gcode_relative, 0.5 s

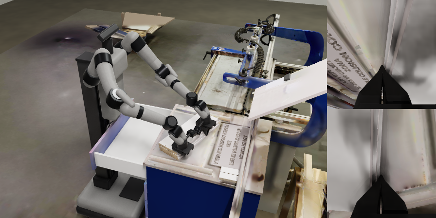R 511 -197 -11, 6 29 -95, 96 -28 -3, 0. L 582 7 -3, 13 6 -99, -95 29 -11, 0. Camera 862 -1441 1166, -29 77 -56, 94 35 0

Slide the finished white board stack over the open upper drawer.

T1 G91 G1 X-6.4 Y8.1 Z-0.2 A0.7 B1.2 C4.9 S0.0
T2 G91 G1 X-24.8 Y13.6 Z-0.9 A0.4 B4.9 C4.9 S0.0
